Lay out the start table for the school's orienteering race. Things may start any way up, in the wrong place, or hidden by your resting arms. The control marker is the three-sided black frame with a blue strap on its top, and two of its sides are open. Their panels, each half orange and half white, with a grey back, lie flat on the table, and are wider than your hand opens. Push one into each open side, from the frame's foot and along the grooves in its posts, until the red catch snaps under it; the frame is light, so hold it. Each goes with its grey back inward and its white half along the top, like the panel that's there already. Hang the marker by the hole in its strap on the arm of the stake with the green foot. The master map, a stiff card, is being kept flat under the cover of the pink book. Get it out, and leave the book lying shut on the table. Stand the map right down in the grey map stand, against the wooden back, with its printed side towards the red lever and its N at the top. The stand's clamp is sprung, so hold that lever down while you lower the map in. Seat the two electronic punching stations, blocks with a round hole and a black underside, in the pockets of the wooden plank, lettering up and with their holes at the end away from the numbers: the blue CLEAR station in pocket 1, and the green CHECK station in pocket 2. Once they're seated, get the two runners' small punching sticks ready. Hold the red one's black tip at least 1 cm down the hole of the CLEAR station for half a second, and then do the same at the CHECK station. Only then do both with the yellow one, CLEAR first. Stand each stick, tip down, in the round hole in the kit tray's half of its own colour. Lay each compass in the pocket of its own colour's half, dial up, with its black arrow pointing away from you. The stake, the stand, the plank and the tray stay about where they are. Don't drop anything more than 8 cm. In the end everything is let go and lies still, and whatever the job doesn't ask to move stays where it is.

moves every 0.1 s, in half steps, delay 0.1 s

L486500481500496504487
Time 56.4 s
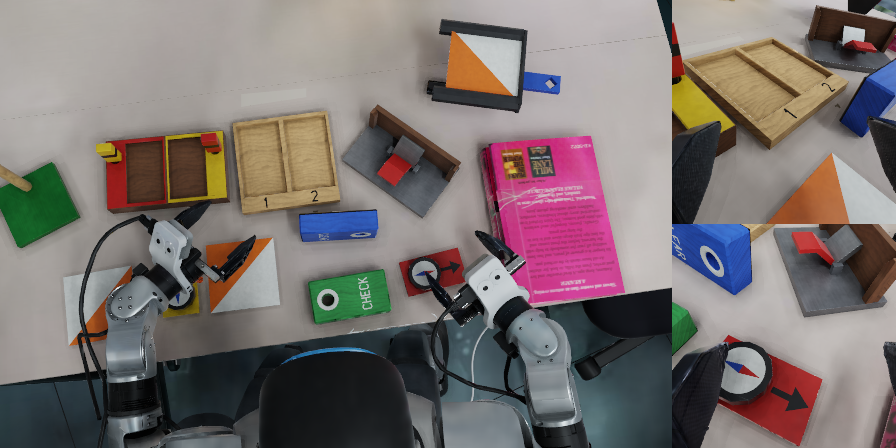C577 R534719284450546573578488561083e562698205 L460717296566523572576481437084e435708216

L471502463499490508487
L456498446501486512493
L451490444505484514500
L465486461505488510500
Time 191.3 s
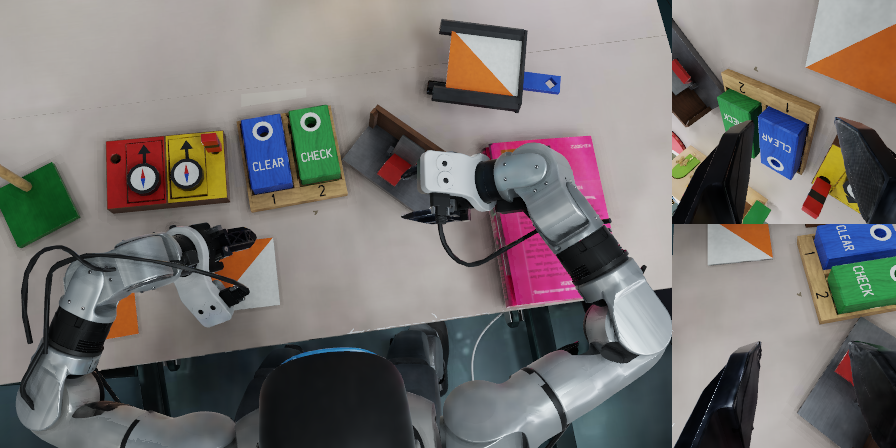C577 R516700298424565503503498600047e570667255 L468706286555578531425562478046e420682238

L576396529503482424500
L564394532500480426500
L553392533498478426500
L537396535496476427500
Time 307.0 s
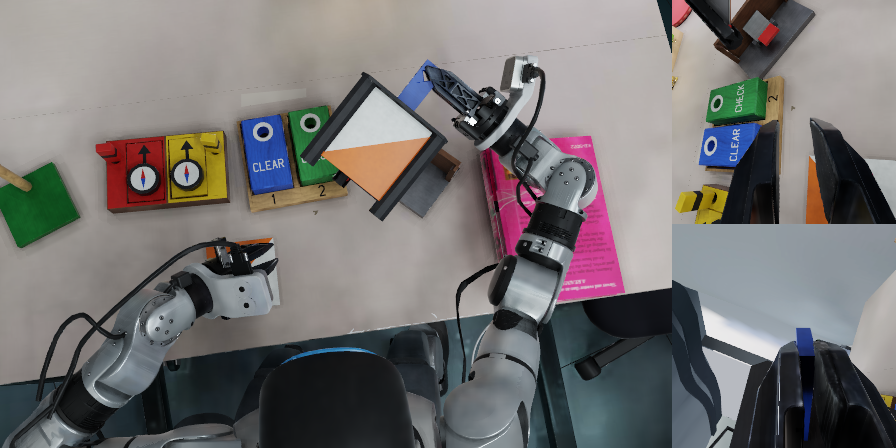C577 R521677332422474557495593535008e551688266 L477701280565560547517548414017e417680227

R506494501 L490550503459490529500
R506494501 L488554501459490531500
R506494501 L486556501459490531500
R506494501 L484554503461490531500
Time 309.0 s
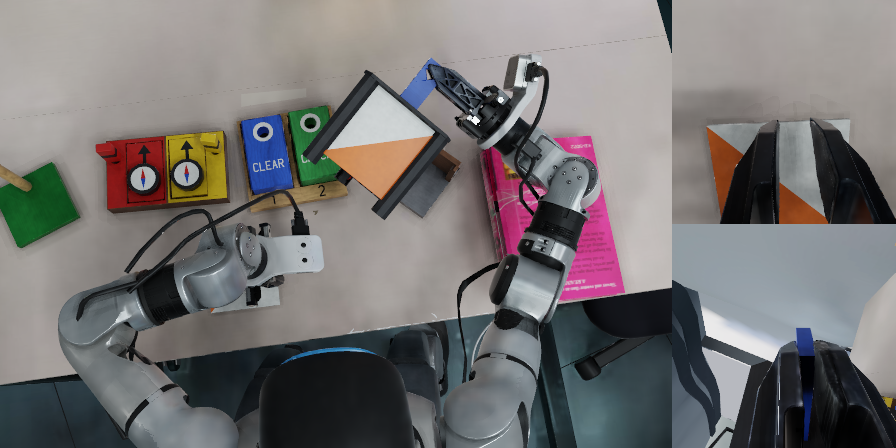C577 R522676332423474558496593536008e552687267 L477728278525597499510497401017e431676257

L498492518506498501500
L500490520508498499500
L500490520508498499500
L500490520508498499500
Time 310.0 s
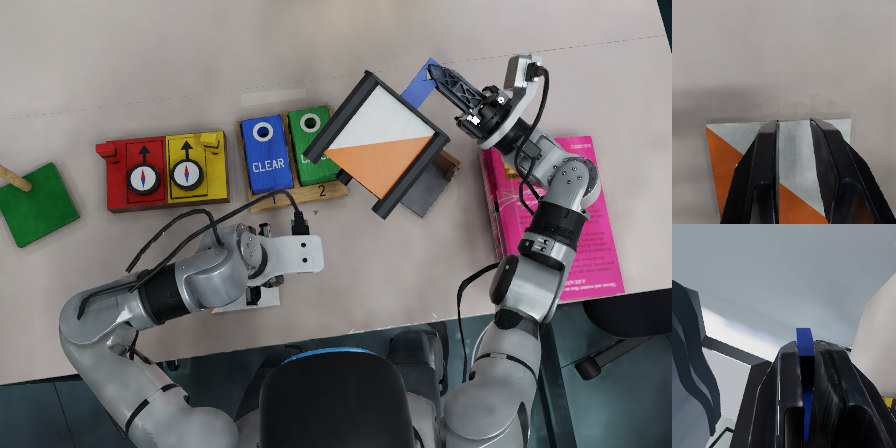C577 R522676332423474558496593536008e552687267 L476728278525597499510497401017e431676257

L500490518508496499500
L500490518508498499500
L500490518506496499500
L500490518506498499500
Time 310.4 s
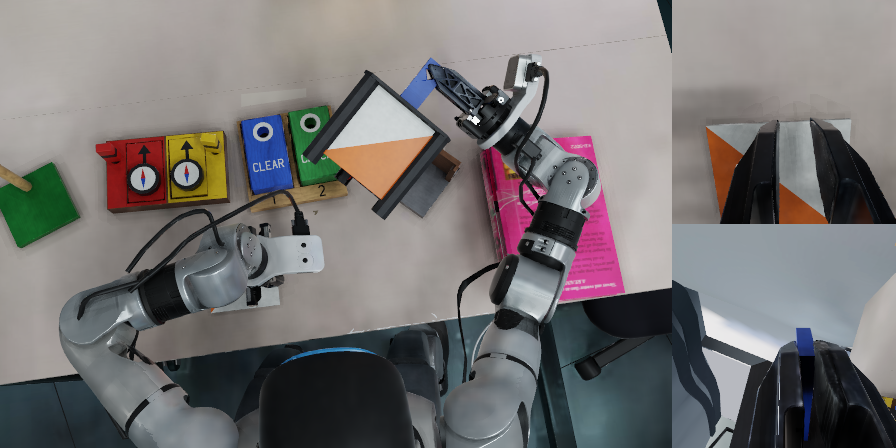C577 R522676332423474558496593536008e552687267 L476728278525597499510497401017e431676257

L500490518506498499500
L500490518508498499500
L498490518508496501500
L498490518508496501500
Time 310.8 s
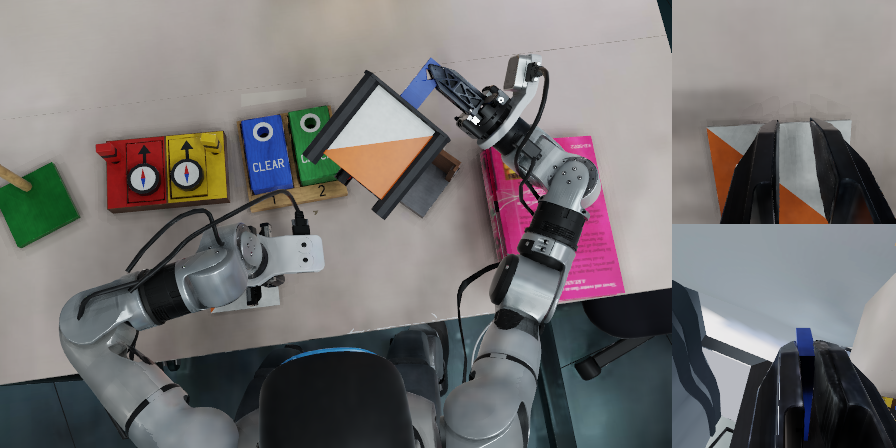C577 R522676332423474558496593536008e552687267 L476728278525597499509497400017e431676257

L498490518506496499500
L502490518506498499500
L502490518506498499500
L500490518506498499500
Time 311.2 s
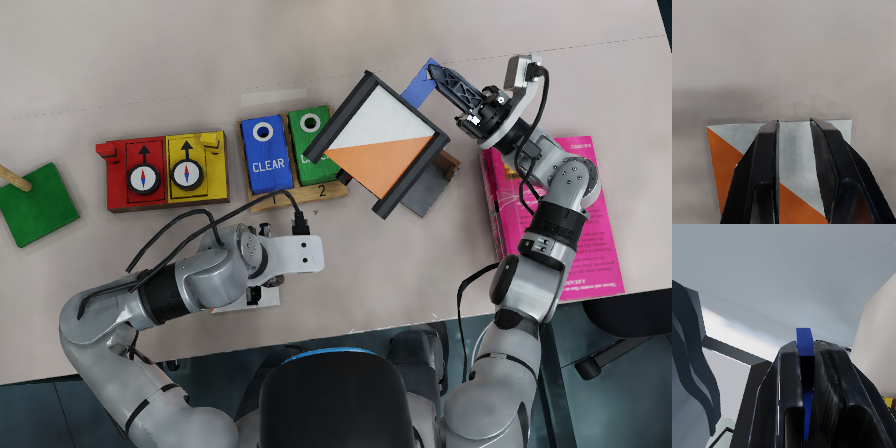C577 R522676332423474558496593536008e552687267 L476728278525597500510497401017e431676257

L500490518506498499500
L500490518508498499500
L498490518508496501500
L498490518508498501500
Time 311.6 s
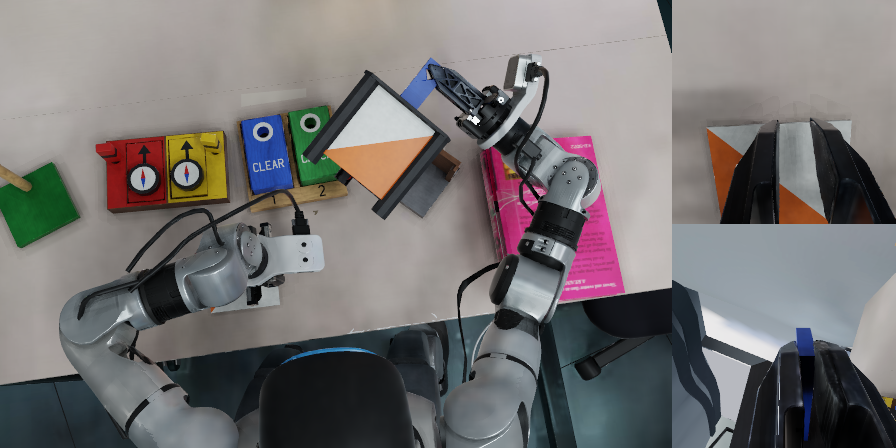C577 R522676332423474558496593536008e552687267 L476728278525597499510497401017e431676257

L498490518506496499500
L500490518506498499500
L500490518508498499500
L498490518508496499500
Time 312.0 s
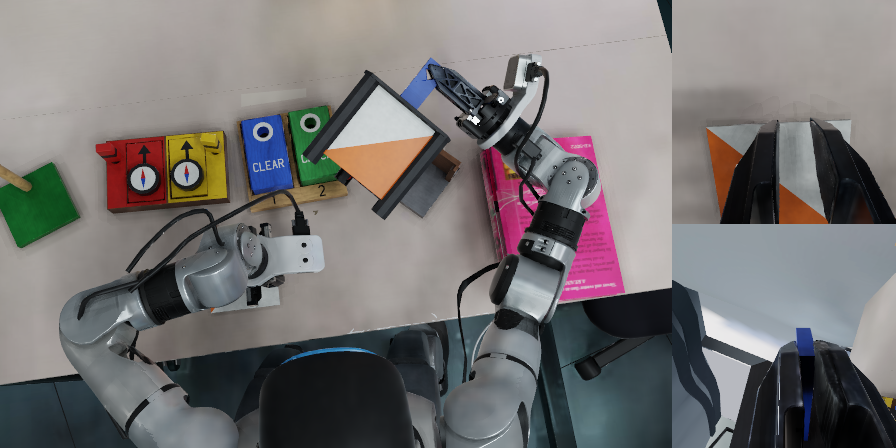C577 R522676332423474558496593536008e552687267 L476728278525597499510497401017e431676257

L500490518508498499500
L498490518506496499500
L498490518506496501500
L498490520506496501540
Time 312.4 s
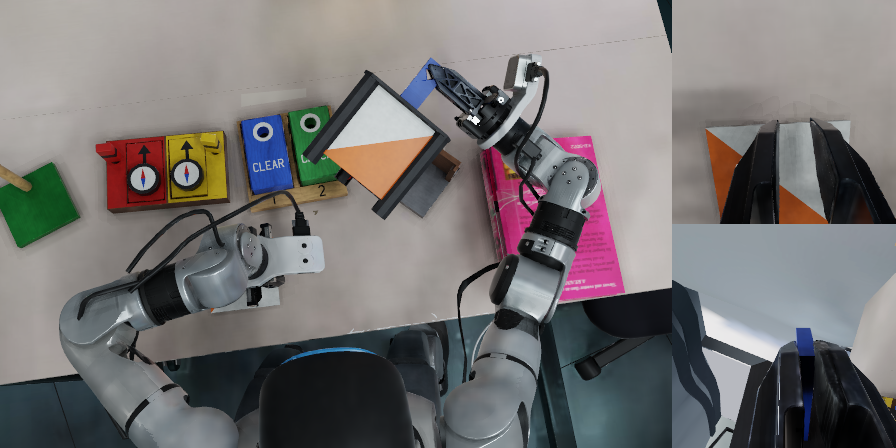C577 R522676332423474558496593536008e552687267 L476728278525597499510497401024e431676257

L498490520506496501540
L500490518508498499540
L500490518508498499525
L501490516506498499512
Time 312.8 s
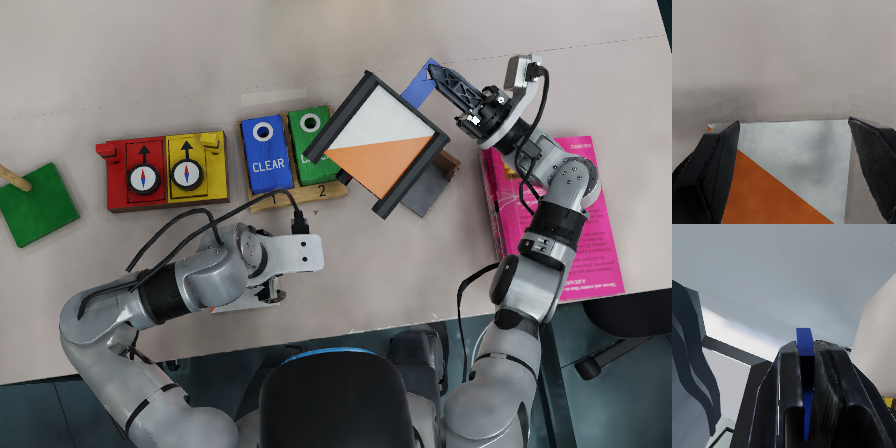C577 R522676332423474558496593536008e552687267 L476728278525597500510497401071e431676257

L501490516506498499500
L500490518506498499500
L498490518508498499500
L498490518508498499500
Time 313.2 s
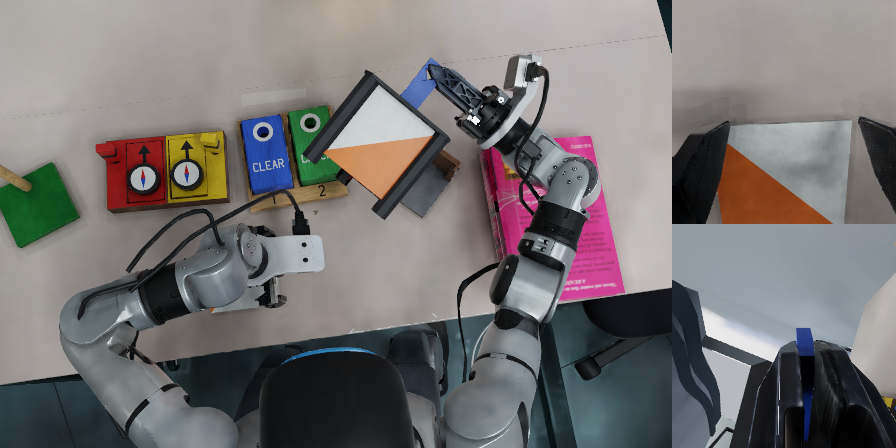C577 R522676332423474558496593536008e552687267 L476728278525597500510497401074e431676257

L498490518506496501500
L500492518506496501500
L498492518506496501500
L500490518506498499500
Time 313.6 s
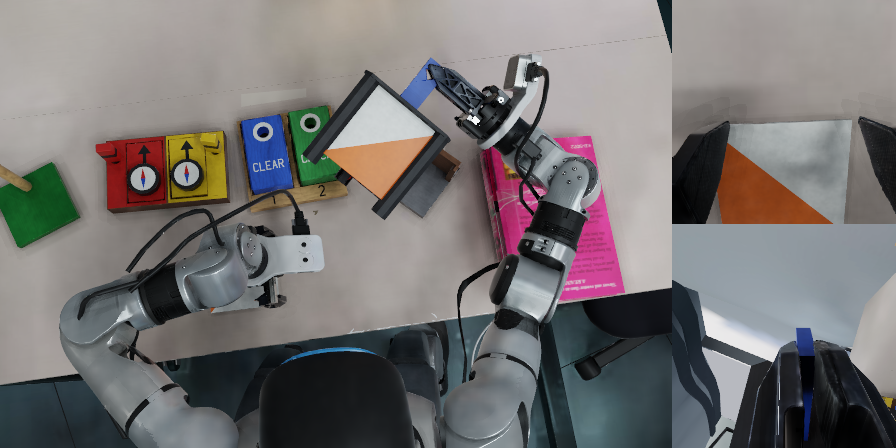C577 R522676332423474558496593536008e552687267 L476728278525597499510497401074e431676257

L498496520508498499500
L498500524510496499500
L496500526510496499500
L496502526510496499500
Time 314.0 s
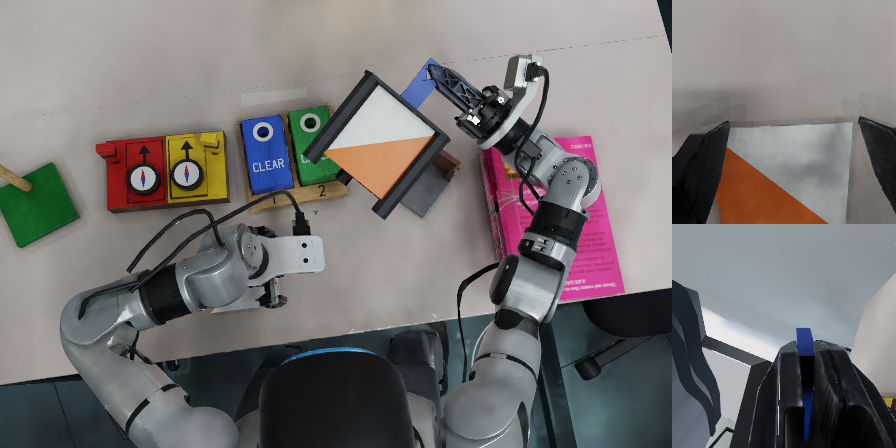C577 R522676332423474558496593536008e552687267 L476729278525597500510497401074e431677257

L498504526510496499500
L496502526510494501500
L498502524508496501500
L498506520508496499500
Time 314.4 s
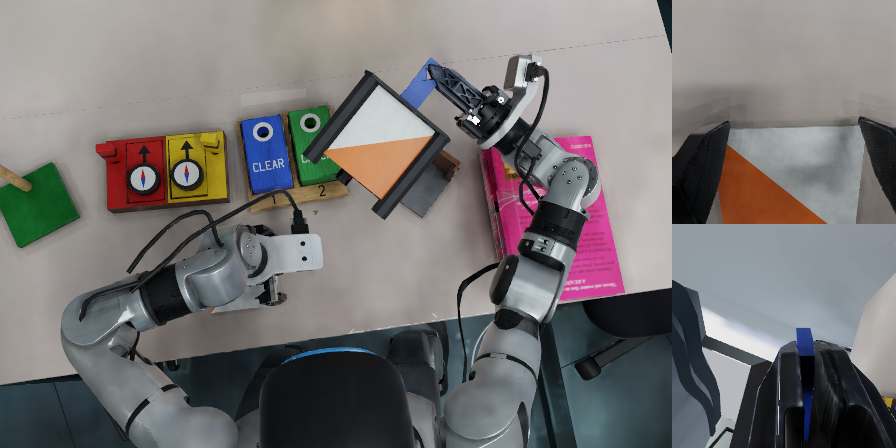C577 R522676332423474558496593536008e552687267 L476731279526597502511499401074e431678256

L498504520508496499500
L498504520508498499500
L498504522508498501500
L500504518506498501500
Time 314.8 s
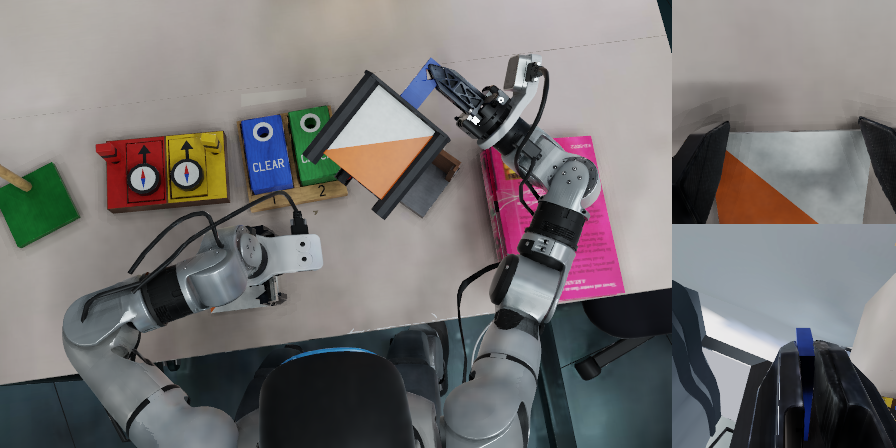C577 R522676332423474558496593536008e552687267 L476733279526597502511499401074e431679256

L498504518506498501500
L500500500500500500500
hold
L498498500
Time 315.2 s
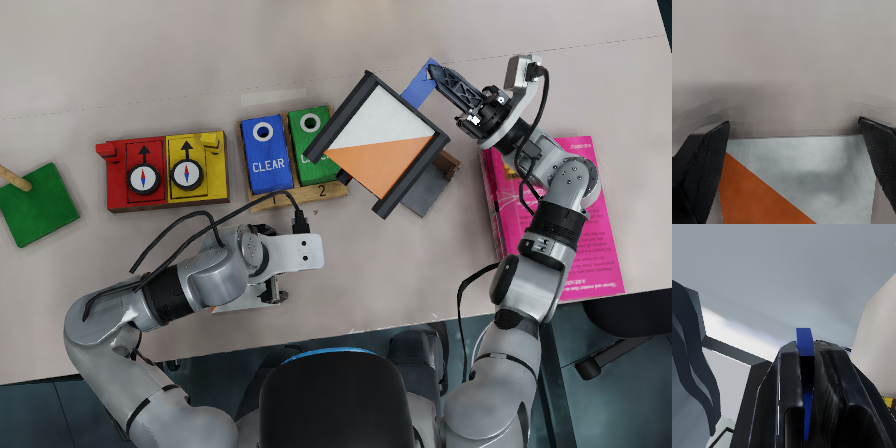C577 R522676332423474558496593536008e552687267 L477733280527596503510500400074e431679256

L495496506
L495494508
L495496508
L495502510
L495510510
L481512510502494502500
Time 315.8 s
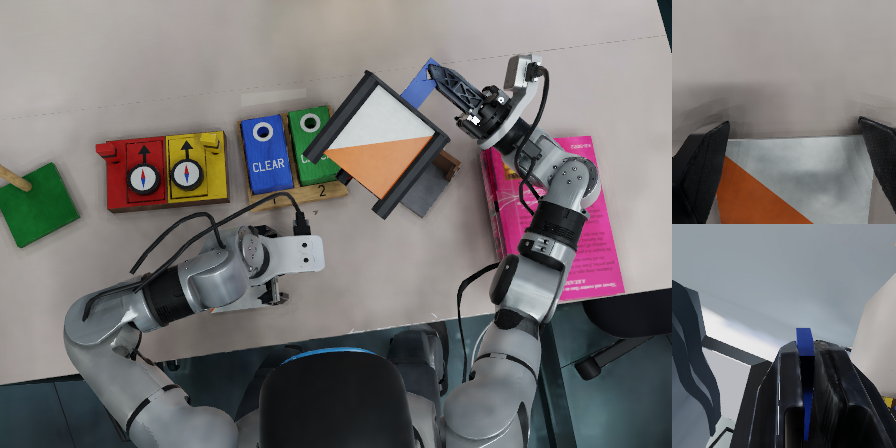C577 R522676332423474558496593536008e552687267 L477733280527596503509500400074e431679256

L467510511504494504500
L447508509504492504500e472490474
L424504516504488504500e459482460
L426504518504480504500
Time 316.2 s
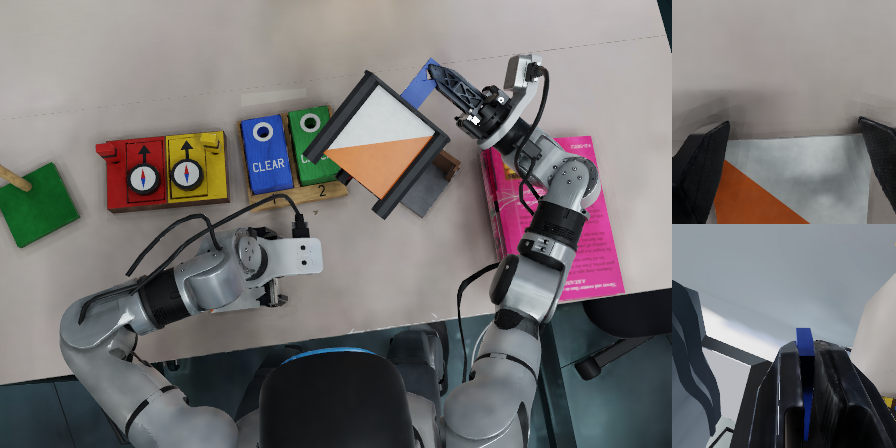C577 R522676332423474558496593536008e552687267 L473733279529596503509500400074e429679254

L452506518502472502500
L458504520502462502500
L454502524502454504500
L450500520499452506500
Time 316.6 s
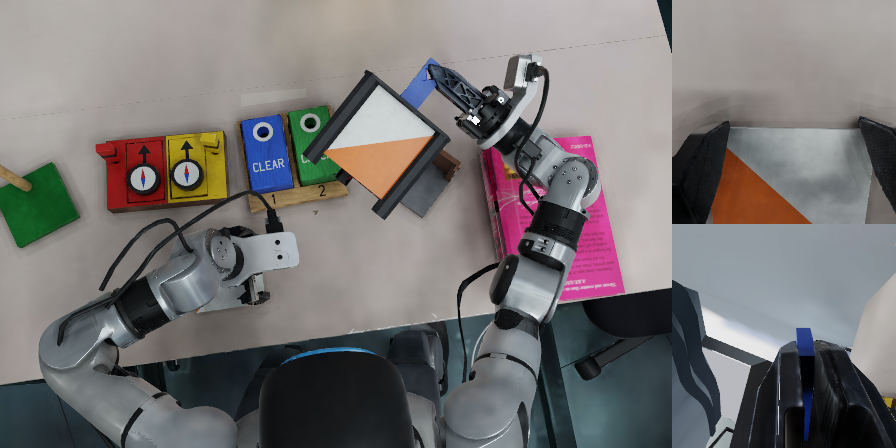C577 R522676332423474558496593536008e552687267 L469733281530595507523500403074e425678249

L448500520499452506500
L450502516500452504500
L452504516502454504500
L453506512500456504500
